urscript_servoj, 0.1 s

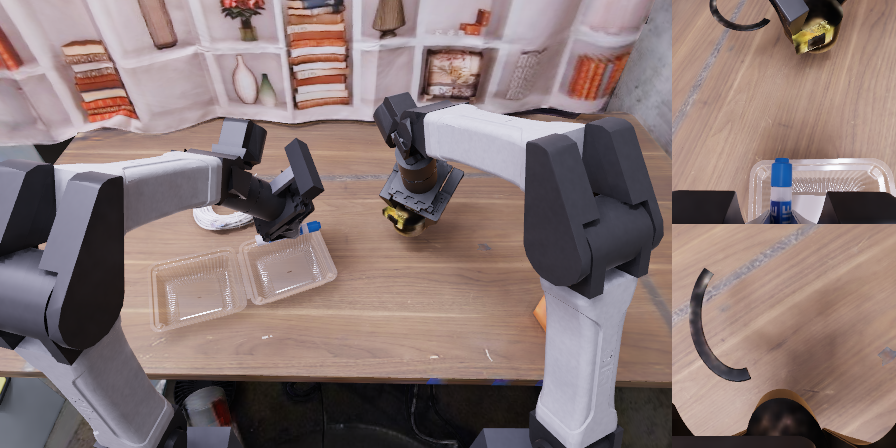R joints 24 114 91 -47 23 54, 412 -107 79, 44 -23 -87, -55 -83 -6, 58. L joints -14 95 62 -23 28 53, 374 111 83, 38 -57 -73, -92 -32 -22, 16. Camera -132 16 638, 68 2 -73, 1 -100 -2
servoj([0.4110, 1.9833, 1.5899, -0.8274, 0.4020, 0.9395]) # right
rq_move(56) # right
servoj([-0.2358, 1.6574, 1.0896, -0.4040, 0.4839, 0.9293]) # left
rq_move(201) # left

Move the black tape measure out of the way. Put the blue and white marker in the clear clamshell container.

servoj([0.4349, 1.9694, 1.5474, -0.8053, 0.4205, 1.0001]) # right
rq_move(97) # right
servoj([-0.2112, 1.5708, 1.0519, -0.3467, 0.4992, 0.9522]) # left
rq_move(255) # left
